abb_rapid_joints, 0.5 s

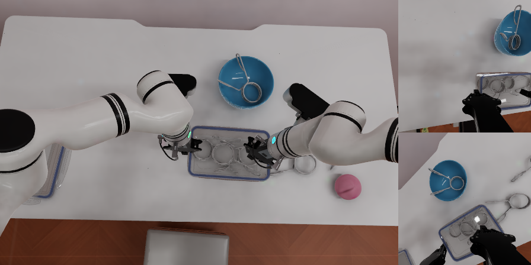R joints 57 77 10 85 83 -36 -89, 306 -158 78, 5 21 -98, -53 -82 -21, 0. L joints -77 -115 -29 -44 -84 62 127, 316 6 64, -5 -10 -99, -5 -99 10, 0. Camera 160 -8 846, 25 -2 -97, 2 -100 3
T_ROB_R: MoveAbsJ [57.4,77.1,9.7,84.9,82.9,-35.9,-89.5], vmax, fine, tool0;
T_ROB_R: g_MoveTo 0.0;
T_ROB_L: MoveAbsJ [-77.4,-115.0,-29.1,-43.8,-84.4,61.7,127.2], vmax, fine, tool0;
T_ROB_L: g_MoveTo 0.0;

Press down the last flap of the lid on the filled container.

T_ROB_R: MoveAbsJ [57.1,77.3,9.5,84.9,82.6,-35.6,-89.4], vmax, fine, tool0;
T_ROB_L: MoveAbsJ [-75.2,-111.1,-28.5,-49.8,-84.2,61.4,125.8], vmax, fine, tool0;
